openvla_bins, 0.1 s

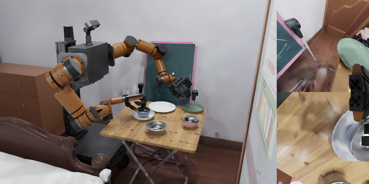R 8 145 1963, 17 93 31, -97 11 21, 27, tips -96 -80 143, -89 -107 148, -65 -121 143, -37 -91 43, -19 -109 35. L 405 43 2121, 41 90 17, 69 -18 -71, 41, tips -97 77 146, -99 120 151, -74 135 147, -37 90 44, -18 109 36. Camera 862, 0 -94 -34

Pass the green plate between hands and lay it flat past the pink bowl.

128 127 128 128 128 128 43 128 128 128 128 128 128 128 128 128 128 128 128 128 128 128 128 128 128 128 128 128 68 128 128 128 128 128 128 128 128 128 128 128 128 128 128 128
